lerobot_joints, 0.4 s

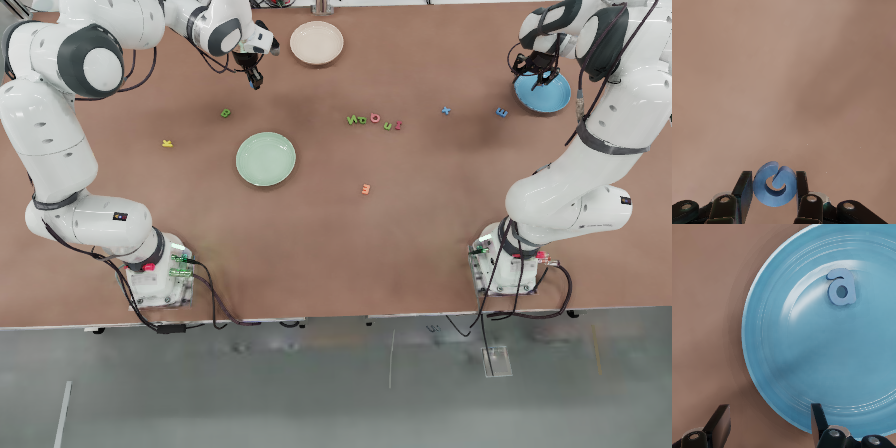R joints -8 23 -8 -121 6 142 9, 552 -681 70, -3 2 -100, -48 -88 0, 59. L joints -9 30 -21 -107 17 135 20, 568 246 95, 3 1 -100, -85 -53 -3, 32. Camera -279 -1 1122, 31 -1 -95, -3 -100 0
{"right_j1.pos": -8.4, "right_j2.pos": 23.1, "right_j3.pos": -8.0, "right_j4.pos": -120.6, "right_j5.pos": 6.2, "right_j6.pos": 142.3, "right_j7.pos": 8.7, "right_grip.pos": 71, "left_j1.pos": -8.6, "left_j2.pos": 30.2, "left_j3.pos": -20.8, "left_j4.pos": -107.2, "left_j5.pos": 17.0, "left_j6.pos": 135.3, "left_j7.pos": 19.7, "left_grip.pos": 38}

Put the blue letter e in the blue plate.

{"right_j1.pos": -1.9, "right_j2.pos": 14.8, "right_j3.pos": -8.5, "right_j4.pos": -137.7, "right_j5.pos": 5.9, "right_j6.pos": 152.7, "right_j7.pos": 20.2, "right_grip.pos": 71, "left_j1.pos": -21.7, "left_j2.pos": 38.9, "left_j3.pos": -22.0, "left_j4.pos": -94.8, "left_j5.pos": 17.7, "left_j6.pos": 129.5, "left_j7.pos": 11.4, "left_grip.pos": 0}
